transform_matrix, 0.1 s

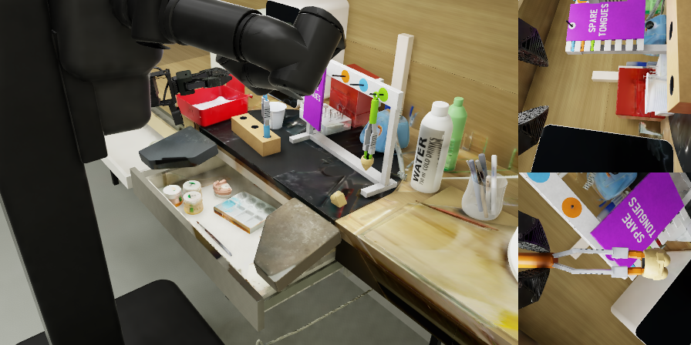R 461 -138 361, 92 30 -26, -1 68 73, 18. L 397 183 202, 91 -40 11, 41 91 -5, 48. Camera -380 -1075 737, 49 70 -52, 81 -58 -1
right matrix: -0.394 -0.014 0.919 0.461 0.671 0.680 0.297 -0.138 -0.629 0.733 -0.258 0.361; gripper: 0.018
left matrix: 0.083 0.410 0.908 0.397 -0.094 0.910 -0.403 0.183 -0.992 -0.052 0.114 0.202; gripper: 0.048

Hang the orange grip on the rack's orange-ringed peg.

right matrix: -0.326 -0.021 0.945 0.462 0.585 0.780 0.219 -0.152 -0.742 0.625 -0.241 0.342; gripper: 0.000
left matrix: 0.084 0.410 0.908 0.397 -0.093 0.910 -0.403 0.183 -0.992 -0.051 0.115 0.202
